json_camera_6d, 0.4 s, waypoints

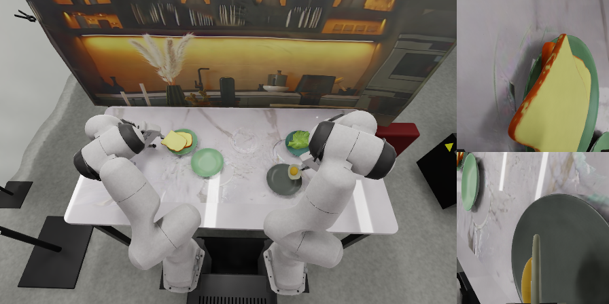R 359 79 1213, -75 49 45, 63 28 73, 4. L -385 -57 1361, 72 26 64, 66 -52 -54, 77. Camera 1183, -2 -53 -85
{"right": {"position": [0.359, 0.079, 1.213], "rotation": [-0.226, -0.824, 0.519, 0.627, 0.284, 0.725], "gripper": 0.004}, "left": {"position": [-0.385, -0.057, 1.361], "rotation": [-0.189, -0.817, 0.545, 0.662, -0.516, -0.543], "gripper": 0.077}}

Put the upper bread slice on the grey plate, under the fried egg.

{"right": {"position": [0.358, 0.079, 1.213], "rotation": [-0.223, -0.826, 0.518, 0.623, 0.288, 0.727], "gripper": 0.001}, "left": {"position": [-0.367, -0.061, 1.379], "rotation": [-0.170, -0.831, 0.529, 0.628, -0.505, -0.592], "gripper": 0.078}}
